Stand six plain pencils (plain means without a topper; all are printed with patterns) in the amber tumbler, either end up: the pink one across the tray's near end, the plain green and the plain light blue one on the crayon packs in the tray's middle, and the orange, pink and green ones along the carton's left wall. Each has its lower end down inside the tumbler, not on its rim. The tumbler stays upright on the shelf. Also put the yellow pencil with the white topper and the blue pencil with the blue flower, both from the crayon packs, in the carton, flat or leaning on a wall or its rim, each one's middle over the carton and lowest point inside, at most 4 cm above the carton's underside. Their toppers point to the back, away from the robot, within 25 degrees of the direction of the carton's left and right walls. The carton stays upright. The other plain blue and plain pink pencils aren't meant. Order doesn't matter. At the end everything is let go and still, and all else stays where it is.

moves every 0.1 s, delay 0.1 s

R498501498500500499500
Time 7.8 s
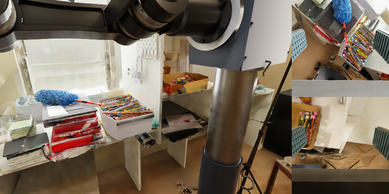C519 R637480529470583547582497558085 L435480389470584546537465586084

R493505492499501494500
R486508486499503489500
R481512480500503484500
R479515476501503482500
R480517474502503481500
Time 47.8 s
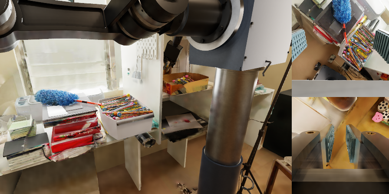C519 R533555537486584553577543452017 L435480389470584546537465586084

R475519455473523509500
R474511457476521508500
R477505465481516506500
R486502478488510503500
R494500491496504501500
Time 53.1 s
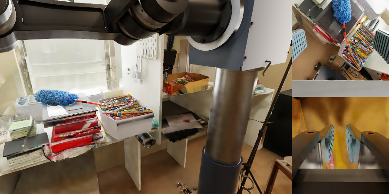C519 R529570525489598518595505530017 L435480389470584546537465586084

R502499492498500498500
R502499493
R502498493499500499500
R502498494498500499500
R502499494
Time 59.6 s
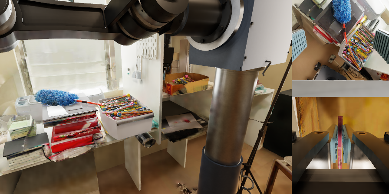C519 R527566519494599513589499546006 L435480389470584546537465586084

R503482511521484498500
R500476513524483499500
R497470512526483500500
R493465508525483501500
R491463505523484502500
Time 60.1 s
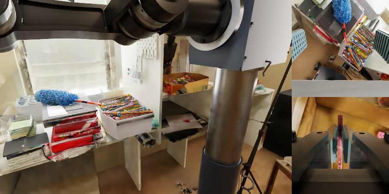C519 R527553524486585551571473565006 L435480389470584546537465586084

R491465501520487503500
R492471498515490503500
R495482498509494502500
R498493500504498501500
hold
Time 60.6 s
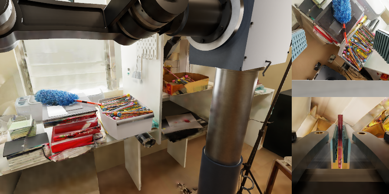C519 R524541524474570566562459567006 L435480389470584546537465586084

hold
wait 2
R502498502500501501500
R508492506500505505500
R514484512501510511500
R519477516502513515500
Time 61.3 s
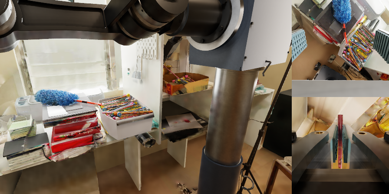C519 R527537526473568569570465562006 L435480389470584546537465586084

R522474517502515517500
R523473516502515518500
R522476514502512517500
R518480511502509514500
R512488507502506508500
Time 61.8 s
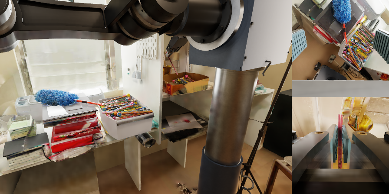C519 R538525533471557577590489542006 L435480389470584546537465586084

R505495503501502503500
hold
hold
hold
hold
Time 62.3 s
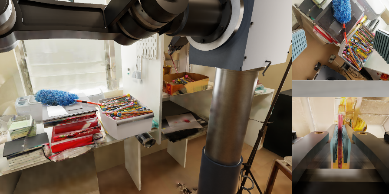C519 R539524534472555578591491540006 L435480389470584546537465586084

R499499503
R495496514503501503500
R492491528506501506500
R492488540508501508500
R493484548510501509500
R496482551512501509500
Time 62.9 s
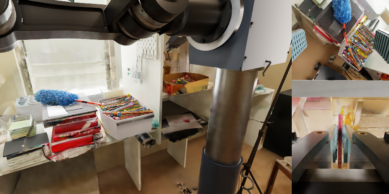C519 R536518547467544584592496538006 L435480389470584546537465586084

R499481552513500508500
R502482548514500506500
R505484542513500505500
R506487533511500503500
R506490525509500502500
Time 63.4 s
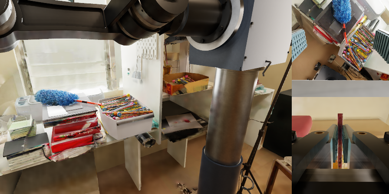C519 R536508573464517592593498537006 L435480389470584546537465586084

R504495514506499501500
R502499505
hold
hold
hold
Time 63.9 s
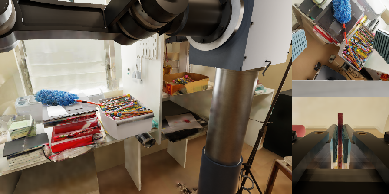C519 R537506577463512592592497538006 L435480389470584546537465586084

hold
R500506500
R500511499
R500514499
R500514500
R501514500
R501514499
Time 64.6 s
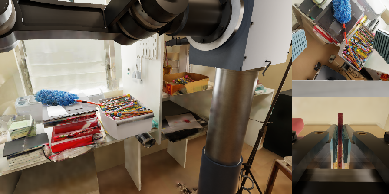C519 R538512577463512592592497538006 L435480389470584546537465586084

R500514499
R500514499
R500514500
R501514500
R501513499
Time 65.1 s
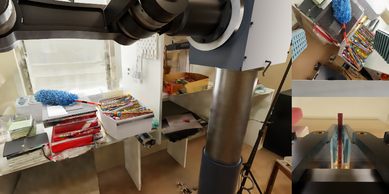C519 R538520576462512592592497538006 L435480389470584546537465586084

R500513499
R500514499499500500500
R500514499
R500514500
R500514500
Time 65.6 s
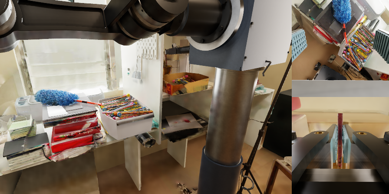C519 R538527576462512592592497538006 L435480389470584546537465586084

R501514499
R501514499
R500514499
R500513499
R500509499
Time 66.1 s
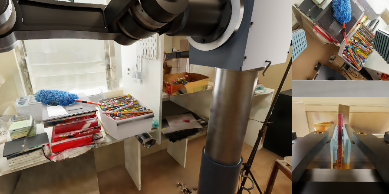C519 R538533575462512592592497538006 L435480389470584546537465586084

R500503500500501499518
R500501500500501499518
R500500500500500500515
R500500500500500500505
hold
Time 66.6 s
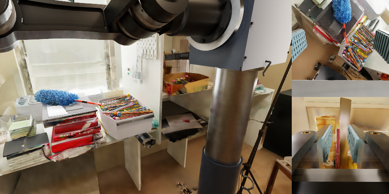C519 R537535575463513592593497538022 L435480389470584546537465586084

hold
hold
R502496497
R504493493
R505492491
R505492491
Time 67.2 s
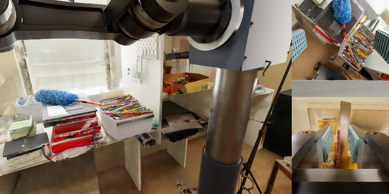C519 R538533573463513592593497538022 L435480389470584546537465586084

R505490492500500500495
R504489493500500500495
R504489494500500500495
R504489494
R502493497
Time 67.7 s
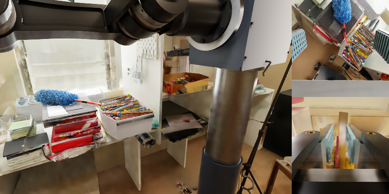C519 R541527569463513592592497538017 L435480389470584546537465586084

R500498499
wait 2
L499500501
L497500505499497499500
L493500512497493497500
L490500519496491496500
